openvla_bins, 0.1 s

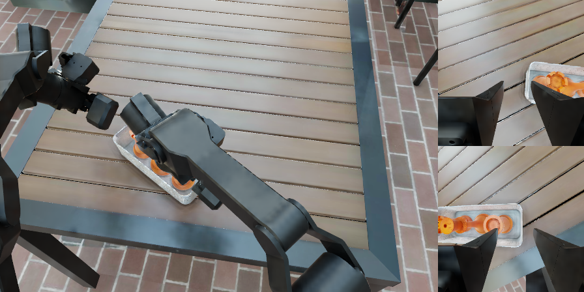R -50 46 686, 9 18 98, 75 64 -19, 50. L -267 -91 775, 34 9 94, 83 44 -35, 38. Camera 728, 0 -55 -83

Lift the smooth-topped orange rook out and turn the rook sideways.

127 127 129 128 127 126 147 128 128 128 128 128 128 113
